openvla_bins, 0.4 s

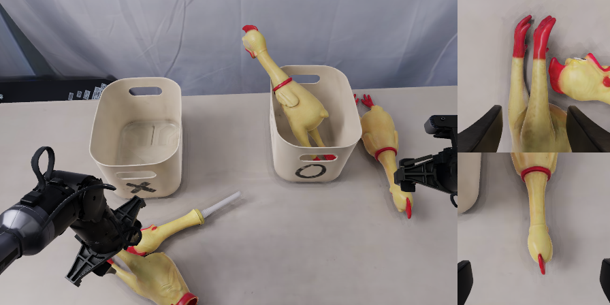R 360 44 683, 0 14 99, 100 0 0, 99. L -192 178 671, 6 57 82, 54 -71 45, 53. Camera 727, 0 -61 -79

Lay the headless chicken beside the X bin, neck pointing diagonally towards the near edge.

128 129 129 126 128 129 255 129 141 147 127 127 129 32
